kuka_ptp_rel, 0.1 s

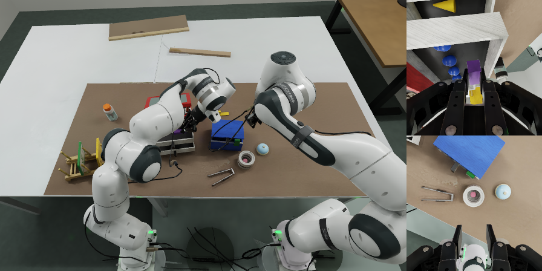R joints 30 -22 -2 -113 0 92 -1, 374 -168 359, 3 1 -100, 51 -86 0, 35. L joints -27 24 -18 -87 28 71 41, 461 156 175, -21 64 -74, -98 -14 16, 19. Camera -143 49 1130, 51 0 -86, 0 -100 -1

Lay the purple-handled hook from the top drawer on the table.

R: GRIP(35.5)
L: PTP_REL {A1 -0.03, A2 0.10, A3 0.02, A4 0.04, A5 0.00, A6 0.05, A7 -0.09}
L: GRIP(0.1)
